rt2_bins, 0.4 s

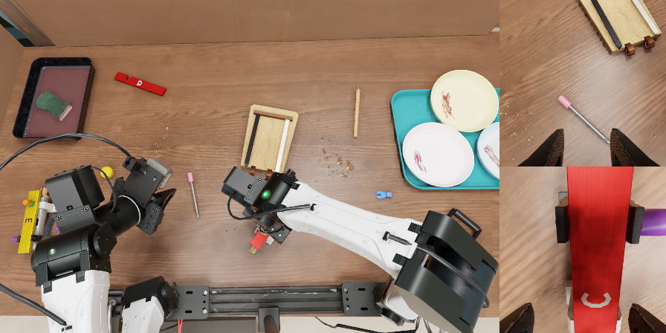R 177 8 69, 1 2 -100, -64 -77 -2, 60. L 223 221 201, 57 -40 -72, -59 -81 -2, 30. Camera 63 38 795, 33 2 -95, -2 -100 -3

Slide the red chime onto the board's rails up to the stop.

0 128 128 128 128 128 128 93 128 128 128 128 128 128 171
